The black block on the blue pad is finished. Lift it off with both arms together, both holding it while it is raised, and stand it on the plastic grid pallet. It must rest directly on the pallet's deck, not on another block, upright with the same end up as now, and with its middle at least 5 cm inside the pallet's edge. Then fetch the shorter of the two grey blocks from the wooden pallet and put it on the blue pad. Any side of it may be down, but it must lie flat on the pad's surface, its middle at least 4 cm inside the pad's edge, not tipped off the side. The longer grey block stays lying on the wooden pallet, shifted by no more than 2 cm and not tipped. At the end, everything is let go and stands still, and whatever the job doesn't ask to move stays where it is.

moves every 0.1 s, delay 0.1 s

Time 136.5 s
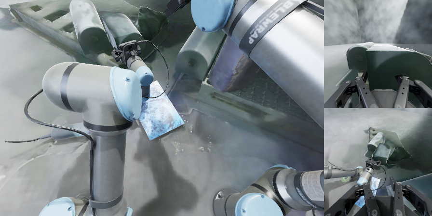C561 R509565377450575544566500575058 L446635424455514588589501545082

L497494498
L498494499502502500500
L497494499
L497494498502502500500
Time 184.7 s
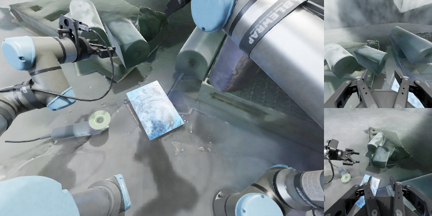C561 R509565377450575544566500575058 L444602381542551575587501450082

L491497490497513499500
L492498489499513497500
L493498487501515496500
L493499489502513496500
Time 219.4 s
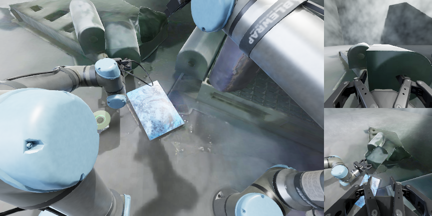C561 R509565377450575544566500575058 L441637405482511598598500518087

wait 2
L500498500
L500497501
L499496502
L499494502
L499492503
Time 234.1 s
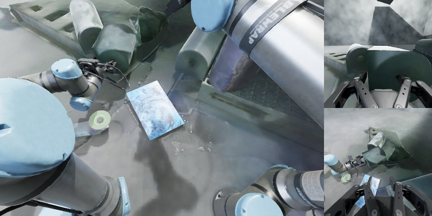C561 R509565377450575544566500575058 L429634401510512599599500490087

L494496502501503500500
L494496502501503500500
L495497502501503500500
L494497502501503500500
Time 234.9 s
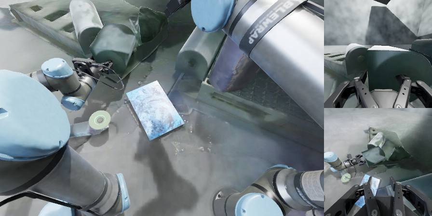C561 R509565377450575544566500575058 L426634401516512598599499484087

L496497502
L497497502
L497497501
L496497501501501500500
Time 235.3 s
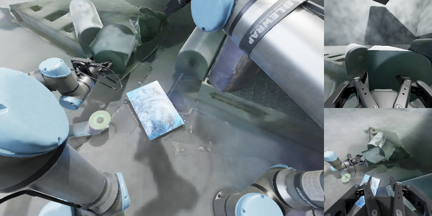C561 R509565377450575544566500575058 L426634401518512598598499482087

L496497502
L497497502501502500500
L497496502
L496497501501502500500
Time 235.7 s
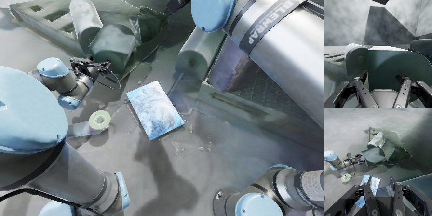C561 R509565377450575544566500575058 L425634401520511597598499480087

L496497502
L497497502501502500500
L497497502
L496498501501502501500
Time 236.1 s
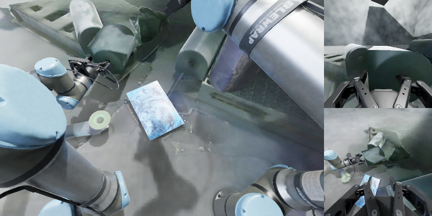C561 R509565377450575544566500575058 L424634402522511597598499478087

L497497501
L498497502
L500497502
L499497502
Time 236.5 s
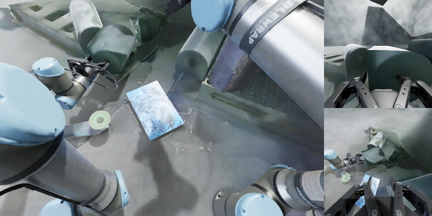C561 R509565377450575544566500575058 L423634402523511597597499477087

L499497501
L499497501
L500497501
L500497501
L500497501
L499497501
L499497501
L501497501
L502497501500499500500
L504497500500497500500
L505497499500496500500
L508497498501495500500
L509497498501495501500
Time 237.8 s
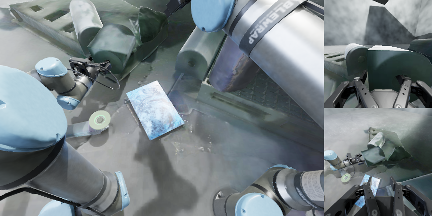C561 R509565377450575544566500575058 L424634401518512598598499482088

L511497498501495501500
L510496498501494501500
L510496498501494500500
L511496498501494500500
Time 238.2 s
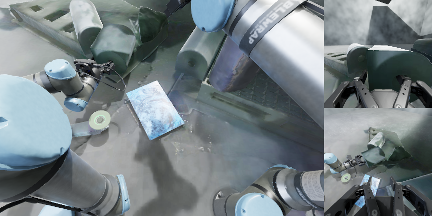C561 R509565377450575544566500575058 L428634400511512599599499489087

L511496498501494500500
L511495499502494500500
L511495499502494500500
L511495499501494501500
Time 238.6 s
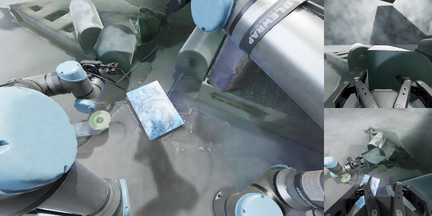C561 R509565377450575544566500575058 L432634399503512599600499497087

L511495499501494501500
L511495500501494501500
L511494501502494500500
L511495501501494500500
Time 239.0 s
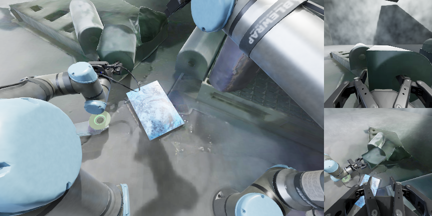C561 R509565377450575544566500575058 L435634398495512599600500505087

L507495501501496500500
L506495502501496500500
L506496502501497500500
L508495502502496500500
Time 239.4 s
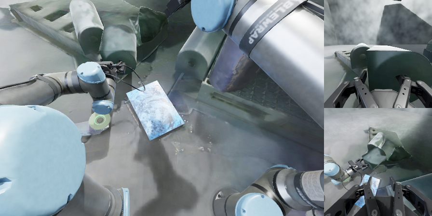C561 R509565377450575544566500575058 L438634397490512599599500510087

L507496502501497500500
L507495502502496500500
L506495503501497500500
L505496502501497500500
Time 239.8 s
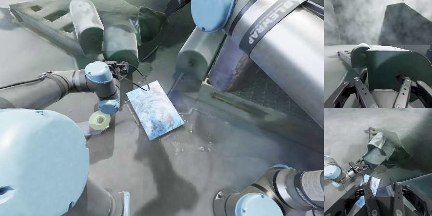C561 R509565377450575544566500575058 L440634397485512598599500515087

L503495503
L503496502501498500500
L503496503
L504496502502498500500
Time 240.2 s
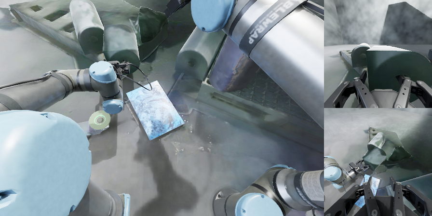C561 R509565377450575544566500575058 L441634397483512598599500517087

L504496502
L503495503502498500500
L503496503
L503495503
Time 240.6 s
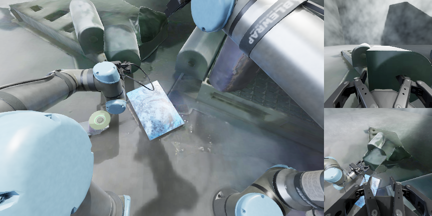C561 R509565377450575544566500575058 L443634397481512597598500519087

L502496502501499500500
L503496502
L503496502501498500500
L503496502
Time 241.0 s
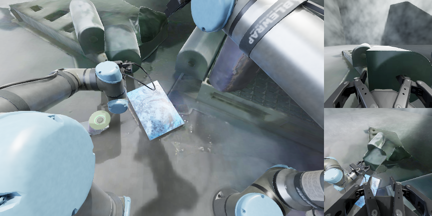C561 R509565377450575544566500575058 L443634397480512597598500520087

L503496503501498500500
L503496503
L504496503501498500500
L502496502
